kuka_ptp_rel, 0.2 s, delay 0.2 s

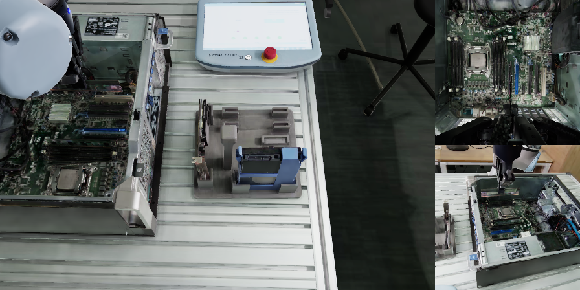R joints 57 -99 110 -102 -90 57, 426 -123 241, 0 0 -100, 100 0 0, 2. Camera 60 -361 734, 46 2 -89, 2 -100 -1

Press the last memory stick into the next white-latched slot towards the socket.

PTP_REL {A1 -0.07, A2 0.16, A3 -0.18, A4 -0.01, A5 0.00, A6 -0.07}
GRIP(0.0)
